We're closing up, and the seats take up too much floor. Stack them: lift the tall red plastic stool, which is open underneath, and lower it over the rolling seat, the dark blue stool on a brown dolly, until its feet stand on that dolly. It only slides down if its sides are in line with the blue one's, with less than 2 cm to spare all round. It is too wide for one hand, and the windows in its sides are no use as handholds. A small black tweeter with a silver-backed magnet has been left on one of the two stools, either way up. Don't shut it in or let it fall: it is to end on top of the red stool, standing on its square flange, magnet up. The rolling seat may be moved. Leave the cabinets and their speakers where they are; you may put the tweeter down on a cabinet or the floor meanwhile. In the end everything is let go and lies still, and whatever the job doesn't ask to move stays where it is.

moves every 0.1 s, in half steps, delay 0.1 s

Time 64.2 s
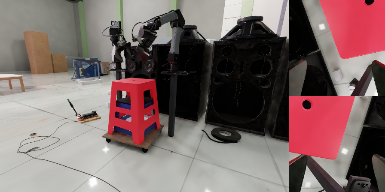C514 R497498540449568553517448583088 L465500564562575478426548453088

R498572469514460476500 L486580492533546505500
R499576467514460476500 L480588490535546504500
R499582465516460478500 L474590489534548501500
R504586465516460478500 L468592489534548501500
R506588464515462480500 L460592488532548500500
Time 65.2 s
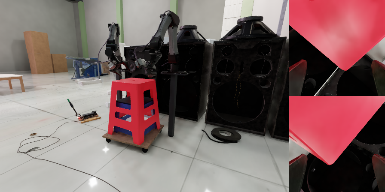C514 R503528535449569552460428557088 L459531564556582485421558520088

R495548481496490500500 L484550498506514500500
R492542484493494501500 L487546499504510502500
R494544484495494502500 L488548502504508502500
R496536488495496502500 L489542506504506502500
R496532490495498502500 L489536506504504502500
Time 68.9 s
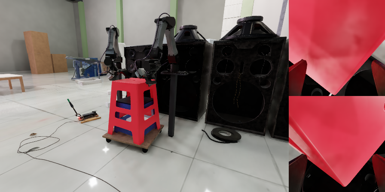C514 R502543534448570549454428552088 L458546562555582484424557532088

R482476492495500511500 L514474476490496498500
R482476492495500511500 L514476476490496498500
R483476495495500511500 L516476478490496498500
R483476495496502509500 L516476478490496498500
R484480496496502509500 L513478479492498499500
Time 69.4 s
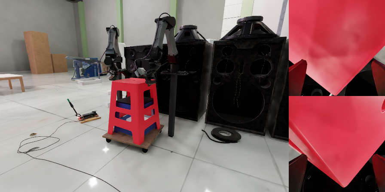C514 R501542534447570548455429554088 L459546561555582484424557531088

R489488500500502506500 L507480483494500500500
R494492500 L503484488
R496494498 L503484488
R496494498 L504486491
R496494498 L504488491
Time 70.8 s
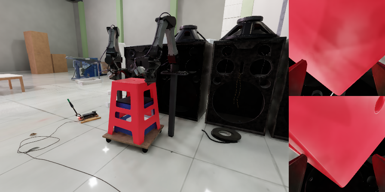C514 R500540534446569548457428555088 L459544560554582483424557530088

R496496500 L504496495
R496498500 L504496495
R490490502502500505500 L510486487492496494500
R486482507505500509500 L516476478487496490500
R480476511507500514500 L522466468479494487500
R474470515508502516500 L530456460475492483500
R473466523514502519500 L535450458472492480500
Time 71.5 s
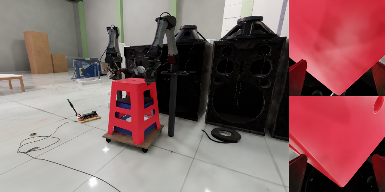C514 R500540533445569547457428555088 L459544560554582482424557530088

R471462529516502520500 L541444454471490477500
R473460534518502518500 L541444459472490478500
R477458540522502516500 L541446465476490479500
R482454544523502512500 L541440465477490482500
R484450550526500511500 L542436468477490482500
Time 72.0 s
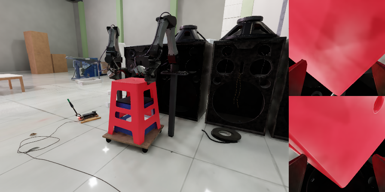C514 R500539533445570546457429556088 L459542559554582481423557529088

R484442550526500511500 L543424464477490482500
R482436549526500511500 L543414459477492482500
R477430545524500510500 L542408457478492480500
R472428540523500512500 L543406453476492479500
R468424536522500514500 L544406458477494477500
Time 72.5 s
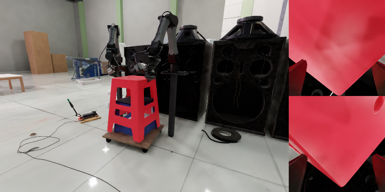C514 R500534534445570546457429556088 L459537559553583481422556528088

R463422532521500517500 L545408460477494477500
R461420531518502518500 L547408465479492478500
R462420534518502518500 L546408467481492477500
R464418535520502519500 L548408468481492477500
R466420536520502519500 L549408471480492474500
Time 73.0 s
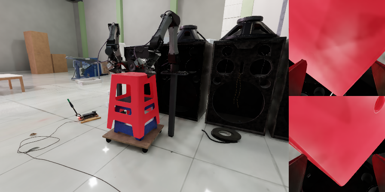C514 R500526534446571545455431556088 L459529559551584480421555528088

R465424533520502519500 L550412469478492474500
R463430532520502519500 L550418469478492474500
R462438530519502521500 L550426464478492474500
R460446529519502523500 L550432462478492474500
R461452527517502522500 L548438462478492474500
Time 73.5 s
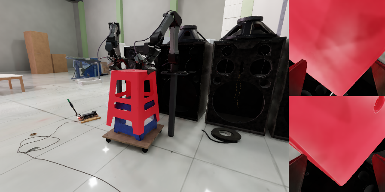C514 R500520535446571545455431556088 L459523559551584480421555528088

R461454527517504522500 L548440462478492474500
R461456527517504522500 L548442462478492474500
R461458527519504523500 L550442462478492474500
R459458526519504523500 L549442460478492474500
R459458526517504522500 L549442460478492474500
R459458526517504522500 L549442460478492476500
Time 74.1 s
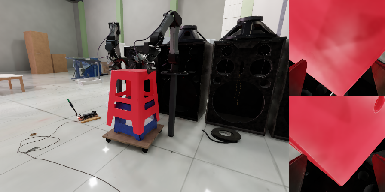C514 R500519535446571545455431556088 L459522559551584480421555528088

R459458526517504522500 L548444462478492476500
R460458524519502523500 L549444460477492473500
R460458524519502523500 L549444460477492473500
R460458524519502523500 L549444460477492473500
R460468529520502524500 L554458464477490471500
R460478533525502523500 L560472466481488468500
R462486540529502525500 L562482470480488464500
R462494545532504526500 L566492471481486462500
R462504549534504527500 L569506475482486460500
R461508551535504530500 L570514477484486461500
R460508548533502531500 L571520480486486460500
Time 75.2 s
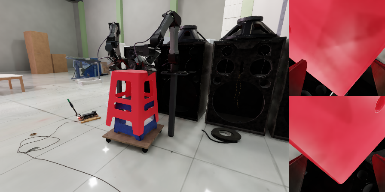C514 R500522536447571546454430555088 L459523559551584480421555528088

R457504547532502533500 L570520484486486460500
R456502544529502534500 L570520484486486460500
R456502544529502534500 L569518485488488460500
R458500543529502534500 L568516487488488460500
R458498543529502534500 L567516489488488460500
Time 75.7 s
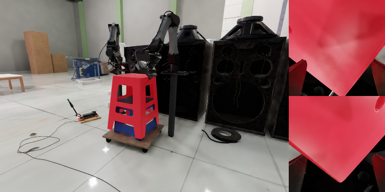C514 R502531538448571547452430553088 L460533561552583481422555528088

R458498543529502534500 L568514487488488460500
R459494541529502534500 L566512486488488460500
R458486539527502535500 L566500486488488460500
R458482539527502535500 L566496486488488460500
R458480539527502533500 L564494486488488462500
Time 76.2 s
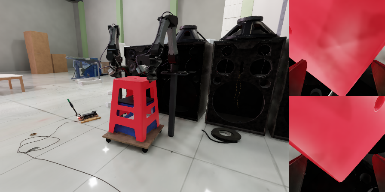C514 R503537540447570548452429552088 L460539562553583482422556528088

R460482540527502533500 L566496488488488460500
R460480540530502532500 L566498488488488460500
R462480540530502532500 L565498490490488461500
R463478541531502530500 L565494490490488461500
R465478542529502529500 L565490490488488460500
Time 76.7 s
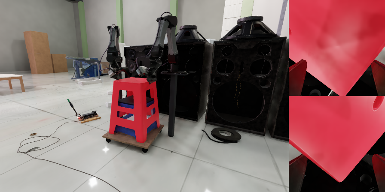C514 R503539540447569548452428551088 L460542562552583483422555529088

R466478540527502529500 L566484486486488462500
R467478538525502528500 L566484486486488462500
R467478538525502528500 L567484485486488462500
R467478538525502528500 L566484486486488462500
R467478538525502528500 L567484485486488462500
R467478538525502528500 L566484486486490462500
R467478538525502528500 L567484485486488462500
R467478538525502528500 L567484485486488462500
R472484530521502522500 L553488487489492469500
R480488522515502517500 L541492491493494475500
R486492514511502511500 L526496494494494482500
R492498508507502505500 L514500497498496490500
R496496505505502504500 L512500498498496490500
R496496500504500506500 L509500499498496490500
R502494496503500503500 L502496505499496493500
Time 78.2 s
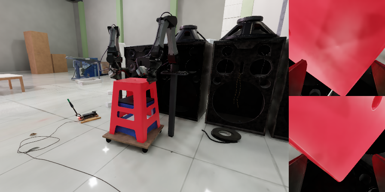C514 R503539540446569549453428550088 L460543563552584484422555529088

R508490490 L494494510498496495500
R514474488502500501500 L488480514500498496500
R521464487 L482466518
R521446491494502493500 L482452527504496500500
R522436498492502488500 L484450539509494504500
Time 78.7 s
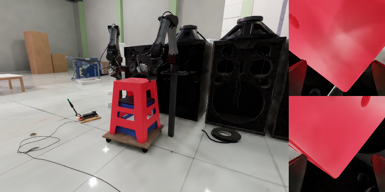C514 R502533538443566549456425550088 L461537561555582481422558525088

R528438501487502475500 L494458560513484510500
R536446502482500464500 L501476587521476517500
R546478489474496452500 L511500619529466525500
R555504473467490443500 L515514632533460531500
R555526471472488447500 L497526611531470530500
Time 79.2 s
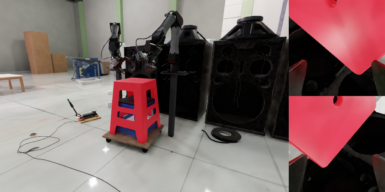C514 R501516535443571541458432560088 L467523565558580482421560510088

R558546450468484446500 L485532609527468535500
R560558430462484445500 L481532609525466539500
R552554433465486453500 L473532595521472537500
R553556420462484452500 L477532601521466537500
R557562411459484448500 L474536604522462542500
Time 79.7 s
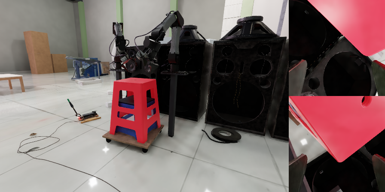C514 R505518528455585526445450567088 L475521578554584497416553493088

R550556421465484455500 L465538589521472539500
R550552417462484456500 L465540594520466541500
R549548412459484457500 L462540592517464542500
R545548413460484460500 L465548600518456546500
R541546417463486463500 L468554608518450546500
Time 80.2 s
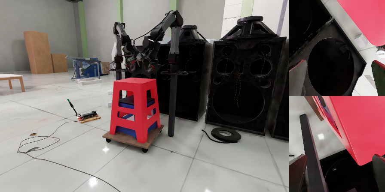C514 R509522521467594513437468570088 L480521587546589507414546477088

R537540433471486471500 L463564604517450548500
R531534446476488475500 L455574598517450553500
R530528454479490478500 L451588597516450554500
R528528460482490480500 L447598595517450557500
R527528461484490480500 L444602587514452556500
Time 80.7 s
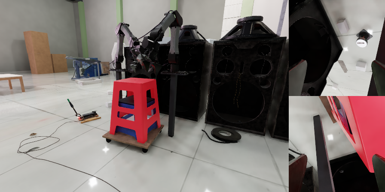C514 R511525515474596504433479571088 L488526603532593519423537448088

R526528463484490480500 L443602580508452553500
R526524468486490481500 L439586557505462545500
R522516474487492484500 L438588550502464542500
R519510480488496486500 L436592549500464541500
R516506487491498490500 L434594548499466543500
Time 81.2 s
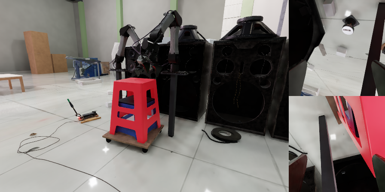C514 R512528512478598499430485570088 L493539618513595529438530428088

R513504495495498491500 L431598556499462543500
R509502499 L426598554498462542500
R506502502 L423598550496464542500
R502502505 L418598551494462541500
R501502507 L413598548492462540500
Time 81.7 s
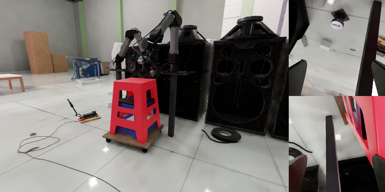C514 R514528510482598495429490569088 L495551629501595530452527416088

R501500507 L409598547490462539500
R501500507 L409578527491472537500
R502500505 L404576523490472535500
R502500505 L400580521488470534500
R500500504 L393592529487466536500
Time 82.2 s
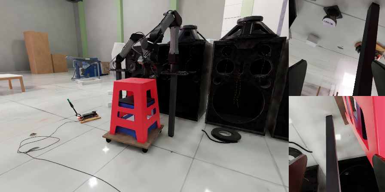C514 R514528510482598495428490569088 L495563641492596528470524408088

L389578523486470538500
L386576518485470535500
L388576514484468532500
L379586519482464534500
L380572508484470534500
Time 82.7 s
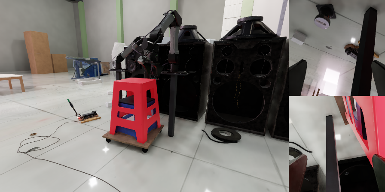C514 R514528510482598495428490569088 L492575652486596525487523404088

L382568503481470531500
L385570500480468528500
L377580503480464528500
L367584507478460528500
L369582502477460525500
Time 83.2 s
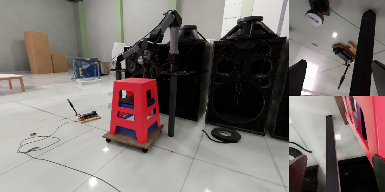C514 R514528510482598495428490569088 L486587664480596520507522403088

L378576491476464520500
L381576485475464518500
L380576481474462515500
L383570473473466517500
L383568469472466514500
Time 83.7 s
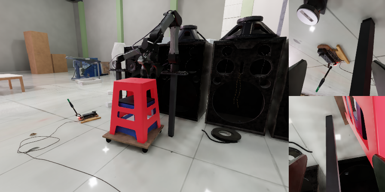C514 R514528510482598495428490569088 L476599676478596515533522408088

L385570463469464511500
L392562453469470511500
L391564450468468508500
L392566447467468506500
L405560437465474505500
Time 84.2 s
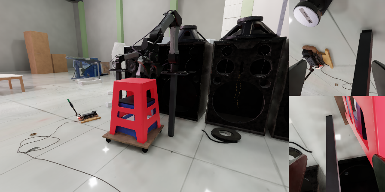C514 R514528510482598495428490569088 L467609687479597512556522420088

L401562435465470501500
L406564430466470499500
L418560421464476498500
L416562420465472496500
L421564419464470492500
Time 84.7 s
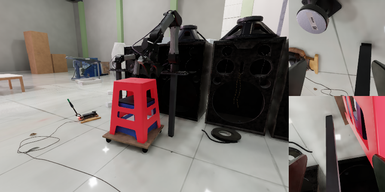C514 R514528510482598495428490569088 L456618698481598509574520436088

L433560411464476492500
L429564410466472488500
L433566407467472486500
L446564402466478484500
L444566401466474482500
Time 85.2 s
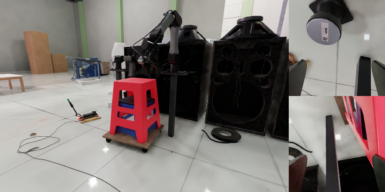C514 R514528510482598495428490569088 L444626706485598509588518455088

L452564398467476480500
L459566396470478479500
L480552381467488480500
L495550377467492480500
L505548379468494478500
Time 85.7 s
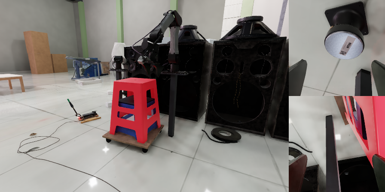C514 R514528510482598495428490569088 L431633712487599509595515473088

L506550381468492478500
L503548378468492478500
L511544375468494478500
L521542372466498477500
L527542373466498477500
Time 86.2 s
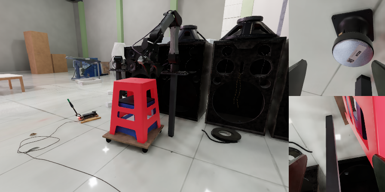C514 R514528510482598495428490569088 L425636714489599511597513481088

L527542373468498478500
L528542371466498477500
L532540366466500477500
L538538366466502477500
L543536364465504479500
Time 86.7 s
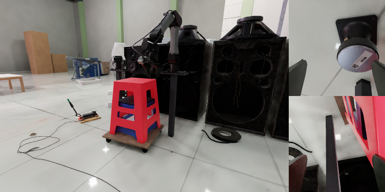C514 R514528510482598495428490569088 L423637716490599512598512484088

L545536365465504479500
L545536365465504479500
L539532375467502480500
L532520403475500483500
L524508438481500488500
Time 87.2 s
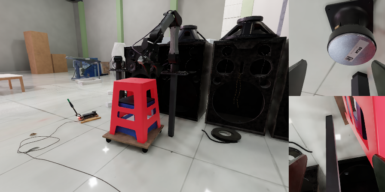C514 R514528510482598495428490569088 L425641705495600503598506483088

L515500474490500492500
L509498495
L506498500
L504498502
hold
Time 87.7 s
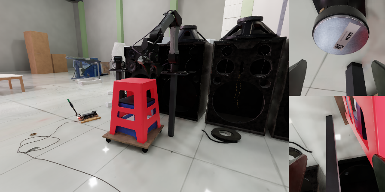C514 R514528510482598495428490569088 L427642699499600497599500483088

hold
hold
L500500504
L500500504
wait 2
L499508502
L499518502
L500538500
L500550496
L499544487
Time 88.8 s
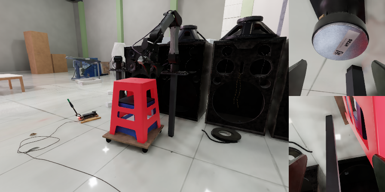C514 R514528510482598495428490569088 L428645701500600498599500483088

L501536483
L500532489
L500530496
L500526496
L499524491
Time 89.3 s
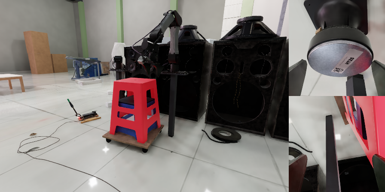C514 R514528510482598495428490569088 L428652700500600498598500483088

L499518491
L499518491
L499518493
L500522496
L500516494
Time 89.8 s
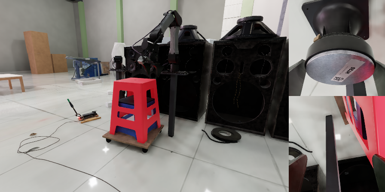C514 R514528510482598495428490569088 L428655700500600497598500483088

L499510491
L499506491
L500506494
L500506494
L500506496
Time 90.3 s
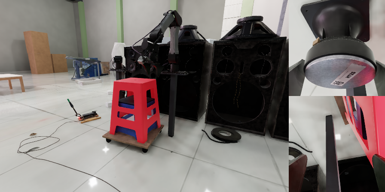C514 R514528510482598495428490569088 L428656700500600497598500483088

L500504496
L499502497
hold
hold
hold
L500500500502500501465
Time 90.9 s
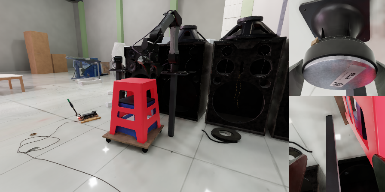C514 R514528510482598495428490569088 L428657699500600497598500483088

L500500500502500501465
L498500499502500501474
L497500501502500501473
L498500499502500501473
L498492499
L499484502
L500462504
L500442504
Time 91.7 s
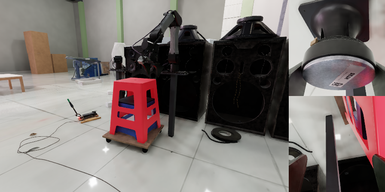C514 R514528510482598495428490569088 L428657698500600498599500483080

L515418511499508502490
L528404542506516500490
L551404569515530500490
L570410577520538500490
L583416561520544500490
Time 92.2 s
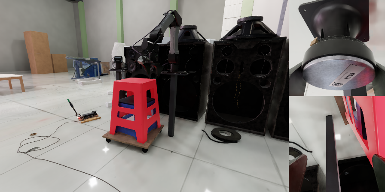C514 R514528510482598495428490569088 L431646686499599488597498476080

L589420531513546499490
L587420504509546499490
L584420491504546500490
L584418490504546500490
L590416496507546499490
